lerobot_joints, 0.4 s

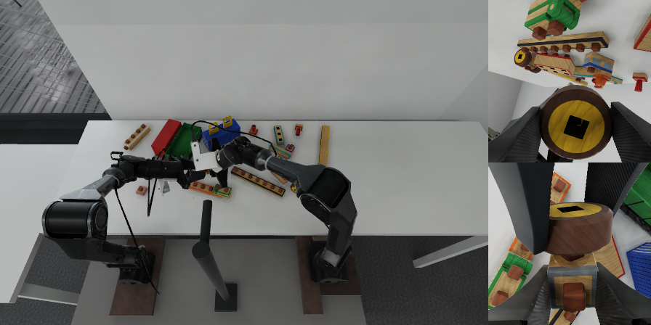R joints 50 106 -81 6 41 -63, 288 67 140, 27 41 -87, 89 23 38, 31. L joints 1 84 -39 -77 57 -79, 275 115 146, 28 -81 -52, 84 47 -27, 51. Camera -175 -37 889, 54 0 -84, 0 -100 0
{"right_j1.pos": 50.4, "right_j2.pos": 105.9, "right_j3.pos": -81.0, "right_j4.pos": 6.4, "right_j5.pos": 41.0, "right_j6.pos": -63.0, "right_grip.pos": 34, "left_j1.pos": 0.6, "left_j2.pos": 83.7, "left_j3.pos": -38.5, "left_j4.pos": -77.1, "left_j5.pos": 57.2, "left_j6.pos": -78.9, "left_grip.pos": 56}

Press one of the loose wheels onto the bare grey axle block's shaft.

{"right_j1.pos": 50.5, "right_j2.pos": 105.9, "right_j3.pos": -80.8, "right_j4.pos": 6.8, "right_j5.pos": 40.6, "right_j6.pos": -63.2, "right_grip.pos": 0, "left_j1.pos": 3.9, "left_j2.pos": 82.5, "left_j3.pos": -38.3, "left_j4.pos": -74.8, "left_j5.pos": 60.2, "left_j6.pos": -79.2, "left_grip.pos": 11}
